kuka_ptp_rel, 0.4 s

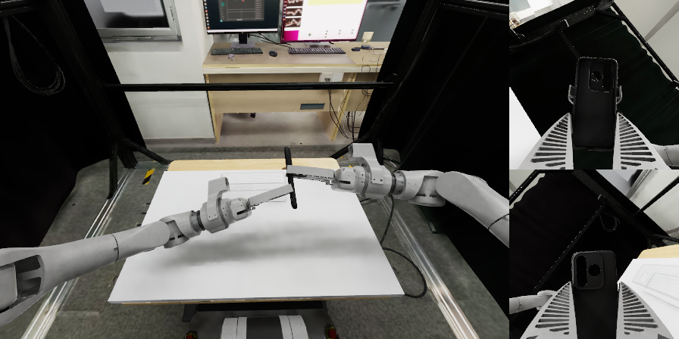R joints -51 -55 -9 -96 77 -43 59, 442 -87 245, 21 98 -2, 60 -14 -79, 79. L joints 21 50 76 -87 -100 0 -62, 405 -71 211, 16 -95 29, -58 15 80, 75. Base. Camera 50 27 641, 71 -2 -70, -3 -100 0

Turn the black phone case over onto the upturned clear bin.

R: PTP_REL {A1 0.00, A2 0.00, A3 -0.12, A4 0.07, A5 0.01, A6 0.06, A7 0.00}
R: GRIP(37.6)
L: PTP_REL {A1 0.00, A2 0.04, A3 0.00, A4 -0.21, A5 0.00, A6 0.00, A7 -0.11}
L: GRIP(89.7)
